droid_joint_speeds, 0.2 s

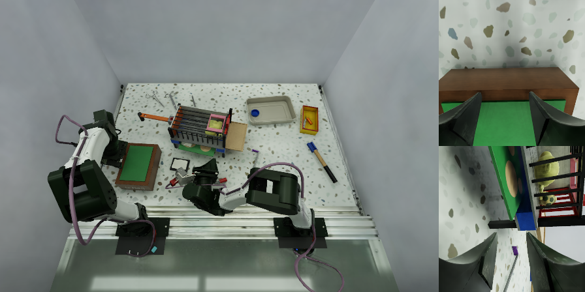R joints 78 120 56 36 71 -45, 244 41 77, 98 7 -17, 18 -27 95, 35. L joints 19 86 60 -55 -20 -66, 250 422 89, 3 38 -93, 100 -7 1, 57. Camera -113 11 860, 49 0 -87, 0 -100 0

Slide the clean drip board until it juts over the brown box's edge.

[0.01, 0.40, 0.01, 1.13, -0.16, -1.28, 0.58, 0.00, 0.00, 0.00, 0.00, 0.00, 0.00, 0.35]
